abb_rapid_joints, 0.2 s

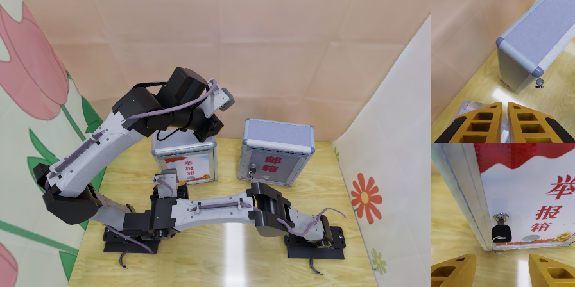R joints 93 133 119 -72 59 83, 118 162 160, 85 9 -51, 11 -99 1, 42. L joints -51 83 103 -66 3 3, 224 17 351, 39 -57 -72, -82 -57 0, 3. Camera -163 1 873, 53 3 -85, 3 -100 -2
T_ROB_R: MoveAbsJ [93.2,132.7,119.0,-71.5,59.2,83.5], vmax, fine, tool0;
T_ROB_R: g_MoveTo 42.4;
T_ROB_L: MoveAbsJ [-51.1,83.5,102.9,-65.6,3.3,2.8], vmax, fine, tool0;
T_ROB_L: g_MoveTo 3.3;

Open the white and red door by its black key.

T_ROB_R: MoveAbsJ [92.0,132.4,117.2,-68.0,58.7,81.2], vmax, fine, tool0;
T_ROB_R: g_MoveTo 42.0;
T_ROB_L: g_MoveTo 2.6;
